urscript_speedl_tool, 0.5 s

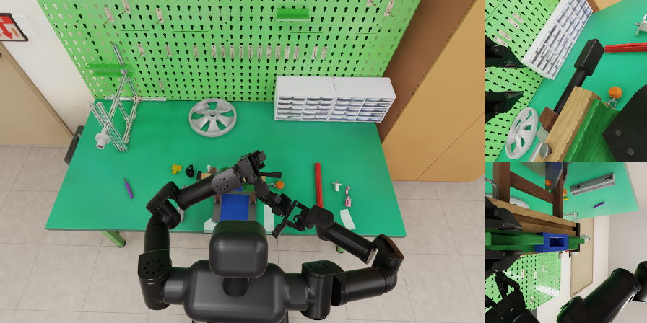R 65 1159 583, -84 0 55, 0 -100 0, 29. L 66 1082 725, 26 65 71, -87 48 -11, 34. Camera 1428, 0 84 54, 100 0 0

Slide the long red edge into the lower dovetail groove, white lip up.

speedl(in_tool([-0.004, 0.000, -0.087, 0.01, 0.00, -0.01]), a=5) # right
rq_move(185) # right
speedl(in_tool([0.000, 0.000, 0.000, 0.00, 0.00, 0.00]), a=5) # left
rq_move(175) # left
